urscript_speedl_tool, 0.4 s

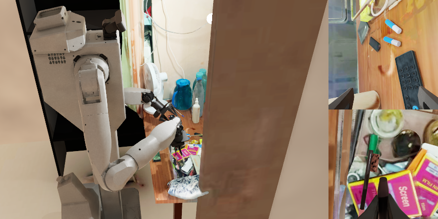R 82 1240 1449, 10 94 32, 96 -17 22, 9. L 54 1254 1732, 75 50 -44, -55 83 0, 69. Camera 1330, 0 56 83, 100 0 0

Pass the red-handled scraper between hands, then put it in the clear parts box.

speedl(in_tool([-0.045, -0.005, 0.050, 0.04, -0.46, -0.05]), a=5) # right
rq_move(255) # right
speedl(in_tool([-0.074, 0.019, -0.007, -0.40, -0.44, -0.41]), a=5) # left
rq_move(59) # left
